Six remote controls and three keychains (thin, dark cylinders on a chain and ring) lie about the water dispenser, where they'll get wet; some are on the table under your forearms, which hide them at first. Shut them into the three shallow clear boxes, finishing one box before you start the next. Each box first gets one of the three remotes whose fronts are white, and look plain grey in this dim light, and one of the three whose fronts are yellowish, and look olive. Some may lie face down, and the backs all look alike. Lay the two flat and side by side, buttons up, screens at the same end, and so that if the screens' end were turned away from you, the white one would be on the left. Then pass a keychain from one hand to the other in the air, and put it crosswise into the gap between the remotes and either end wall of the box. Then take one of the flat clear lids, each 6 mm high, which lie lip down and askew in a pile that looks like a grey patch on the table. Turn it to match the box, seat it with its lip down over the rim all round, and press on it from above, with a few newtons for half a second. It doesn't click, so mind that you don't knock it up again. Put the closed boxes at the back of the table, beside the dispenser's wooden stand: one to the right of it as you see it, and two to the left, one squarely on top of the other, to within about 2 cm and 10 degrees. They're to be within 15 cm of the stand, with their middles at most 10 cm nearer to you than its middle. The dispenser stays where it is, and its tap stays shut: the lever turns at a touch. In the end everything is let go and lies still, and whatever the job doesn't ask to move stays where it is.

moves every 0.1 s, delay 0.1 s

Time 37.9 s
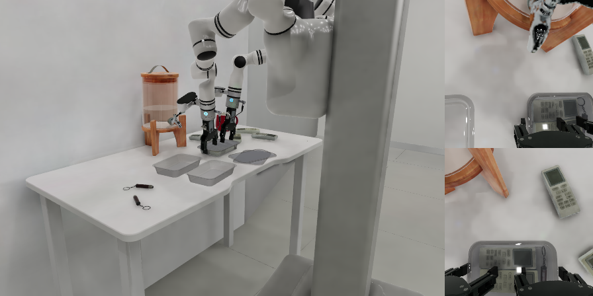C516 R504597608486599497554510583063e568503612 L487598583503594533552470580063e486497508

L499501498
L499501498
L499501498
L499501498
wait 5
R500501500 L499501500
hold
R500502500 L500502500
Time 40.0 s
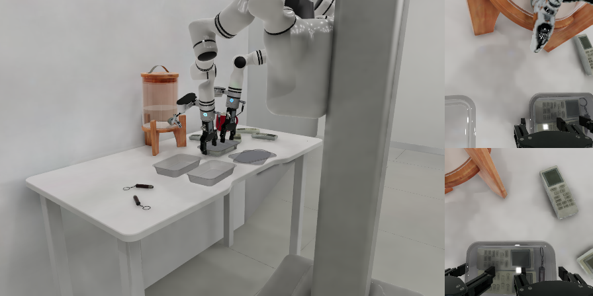C516 R504598609486599498554510583063e568503613 L486599583503594533552471580063e486496507

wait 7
R501490502 L499489498
R502480504 L497477496
R506468512502499501500 L487465485499499501463
R511462520503496501500 L481459475498497502463
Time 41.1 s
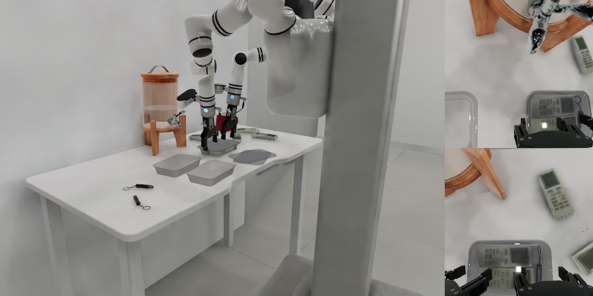C516 R506591611486599498554509584063e571500615 L487591580504595532551471581050e480492503

R521477538505492501500 L471471457496494503476
R530494551508488501500 L465485444495492504494
R536503555509489501500 L463495437494491504500
R535503554508488501500 L465496439494492503500
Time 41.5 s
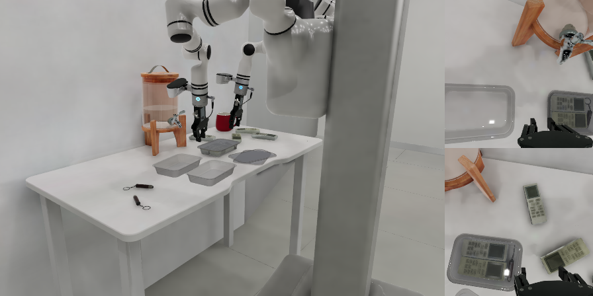C516 R516586628483598505539501592063e582494621 L475583559497597526543478588026e470483490

R535503554508488501500 L466500438494491503500
R534502556509490502500 L466502438494490503500
R535502555508489502500 L467507438494491503500
R535503554508489501500 L467509439495491503500
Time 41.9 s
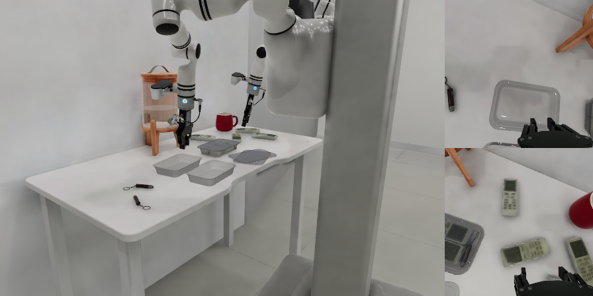C516 R529587650479597513518491598063e594492623 L462585534491598516532488594026e465480474

R533502552508491501500 L469513439495490503500
R530502547507491501500 L469516440495490503500
R523501537505494501500 L472519444495492503500
R517501527504497501500 L473520447495492503500e506512472
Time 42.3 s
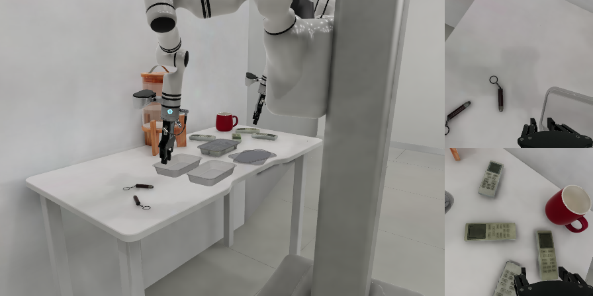C516 R541588669476595520503480598063e601491623 L451591510486599507520496598026e465480460

R507500513 L479517459496493502500e507513478
R503500503 L485513468497494501500
L493506486
R498499500 L497501497
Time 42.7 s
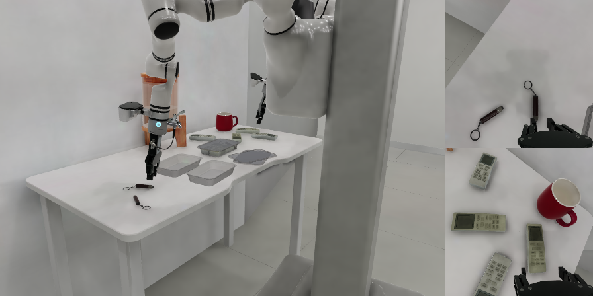C516 R544588672476595521502479598063e602491622 L445597496484599502513500599026e467483454

R498499500
R498499500
R498499500
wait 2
L498503501500501501500
L498505501500502501500
L501506500
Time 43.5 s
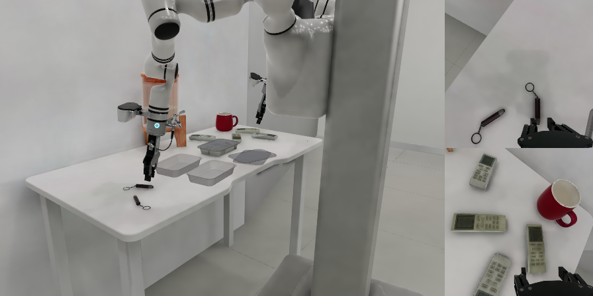C516 R543588672475595521502479598063e602491622 L443597497482598502514500599026e467483454

L501507500500502499500
L500508500
L501507500
L501507500500501500500e504509497
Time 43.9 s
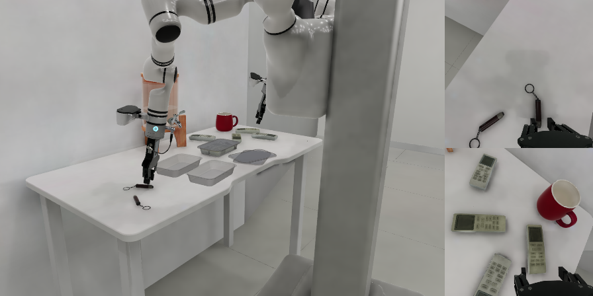C516 R543588672475594521502479598063e602491622 L443600497483598503516500599026e467485454

L501508500e504510497
L502507500
L501507501
L500507501
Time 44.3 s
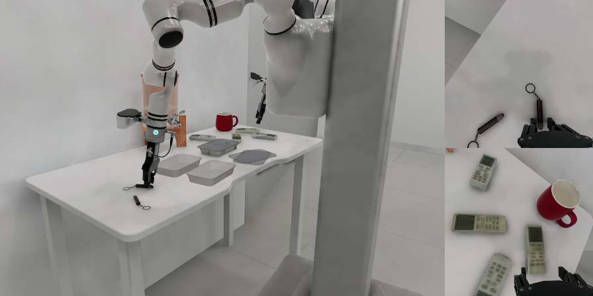C516 R543588672475594521502479598063e602491622 L442602497482598503516500599026e468488454

L501507501
L501506500
L502505500
L502505500
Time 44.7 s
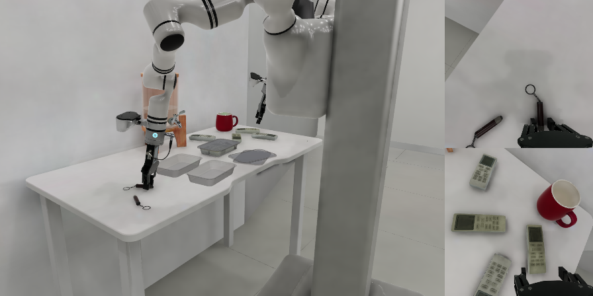C516 R543588672475594521502479598063e602491622 L442604497482598503517500599026e468489455

L502505500
L502504500
L500500500
hold
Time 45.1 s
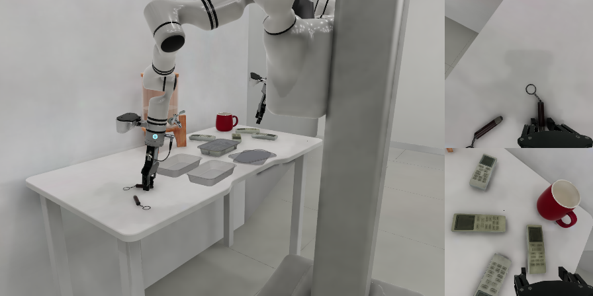C516 R543588672475594521502479598063e602491622 L442605497482598503517500599025e469490455

L500499500
hold
hold
hold
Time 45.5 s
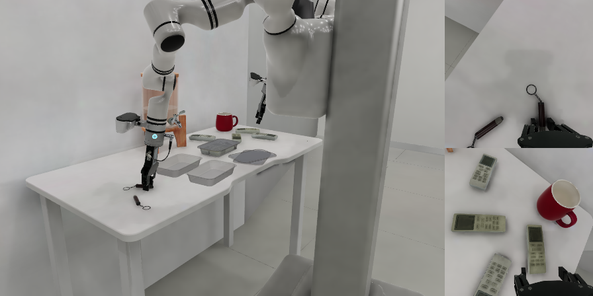C516 R543588672475594521502479598063e602491622 L442605497482598503516500599025e469490455

hold
R497509502 L501500501500500500475
R495518504 L501501500500500500475
R492526502 L500501500500500500488
R492529502 L501501500500500500490
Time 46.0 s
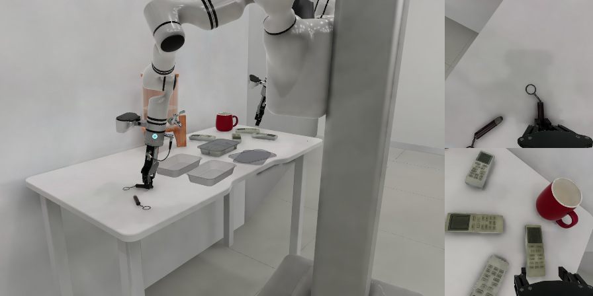C516 R541593675475594522502478597063e597494622 L442605497482598503517500599011e469490455

R493523501 L501501500500500500490
R494516500 L501501500500500500490
R495513500
R496513499
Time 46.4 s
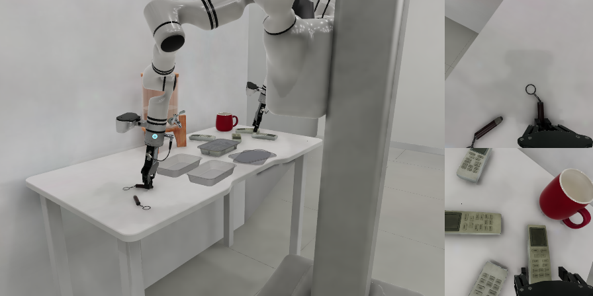C516 R539600676475594522502478598063e590498620 L442605497482598503516500599011e469490455

R498508499499500501467
R499503498499500501467
R501502499499501500479
R501502498499500500488
